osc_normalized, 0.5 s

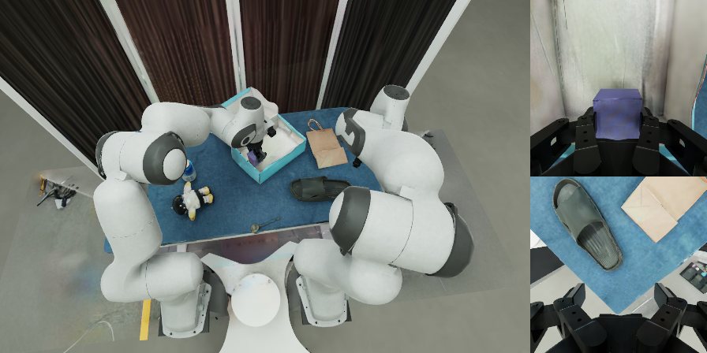R 393 -426 240, 0 0 -100, 80 -60 0, 85. L 521 -34 89, 0 0 -100, -81 -59 0, 43. Camera -137 -40 1133, 47 -3 -88, -7 -100 -1

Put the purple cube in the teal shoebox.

[0.000, 0.000, 0.000, 0.000, 0.000, 0.000, -1.00, 0.000, 0.002, -0.154, 0.000, 0.000, 0.000, 0.94]
